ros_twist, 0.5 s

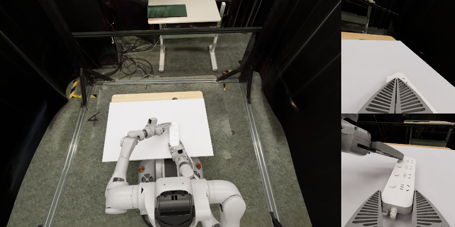R 397 -37 22, 83 18 -53, 21 -98 0, 75. L 544 -16 46, 48 -75 -46, -63 -66 41, 0. Camera -83 10 1294, 50 -2 -87, -6 -100 -1

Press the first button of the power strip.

right_twist: {linear: {x: 0.000, y: 0.000, z: 0.000}, angular: {x: 0.00, y: 0.00, z: 0.00}}
right_gripper: {position: 0.060}
left_twist: {linear: {x: -0.084, y: 0.000, z: 0.054}, angular: {x: 0.01, y: 0.01, z: -0.24}}
left_gripper: {position: 0.000}
